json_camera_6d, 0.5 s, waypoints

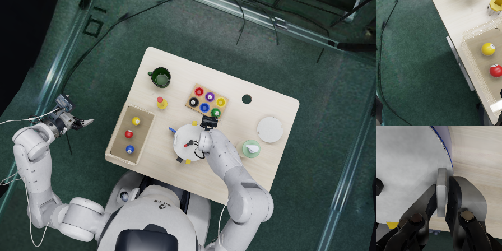R 88 89 1447, 0 9 100, 99 16 -1, 9. L -420 -71 1267, 55 -55 63, 73 68 -4, 126. Camera 1535, 0 -8 -100
{"right": {"position": [0.088, 0.089, 1.447], "rotation": [0.163, -0.983, 0.085, 0.987, 0.163, -0.009], "gripper": 0.009}, "left": {"position": [-0.420, -0.071, 1.267], "rotation": [0.409, -0.487, -0.772, 0.731, 0.681, -0.042], "gripper": 0.126}}

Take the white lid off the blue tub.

{"right": {"position": [0.091, 0.081, 1.402], "rotation": [0.120, -0.990, 0.078, 0.993, 0.120, -0.005], "gripper": 0.000}, "left": {"position": [-0.420, -0.071, 1.267], "rotation": [0.409, -0.487, -0.772, 0.731, 0.681, -0.042], "gripper": 0.126}}
